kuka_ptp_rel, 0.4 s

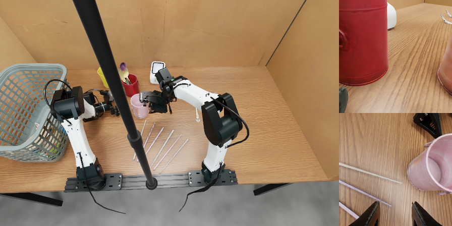R joints 30 99 75 -42 -28 -61, 305 17 150, 6 59 -81, 99 7 13, 30. L joints 13 133 56 44 71 29, 448 193 37, 49 -85 -18, -86 -51 7, 94. Camera -181 -49 852, 55 -3 -84, -4 -100 1

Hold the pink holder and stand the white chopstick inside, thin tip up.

R: PTP_REL {A1 1.65, A2 -4.09, A3 -4.12, A4 -5.91, A5 2.27, A6 -7.65}
R: GRIP(30.2)
L: PTP_REL {A1 0.03, A2 -4.28, A3 -6.16, A4 -11.13, A5 4.02, A6 13.91}
L: GRIP(94.2)
